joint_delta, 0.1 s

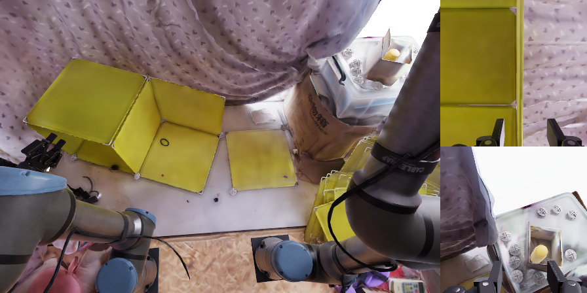R joints -101 -101 -27 -108 83 6, 517 -540 846, 54 -24 -81, -35 -93 5, 49. L joints -15 -102 -113 -142 16 87, 464 506 372, 88 -48 0, 0 0 100, 46. Camera 64 -7 1098, 41 -8 -91, -9 -99 5

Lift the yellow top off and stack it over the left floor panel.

R501500500500500501501 L485499498506485497501
